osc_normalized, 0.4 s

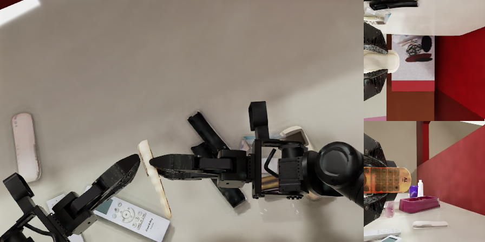R 349 -9 194, 41 91 0, -1 0 -100, 44. L 370 15 193, 33 -95 1, -1 1 100, 28. Camera 154 16 1181, 25 -10 -96, -38 -92 0

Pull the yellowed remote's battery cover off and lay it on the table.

[0.006, -0.003, -0.002, -0.003, -0.002, -0.005, 1.00, 0.061, 0.300, -0.080, 0.211, 0.007, -0.002, 0.52]
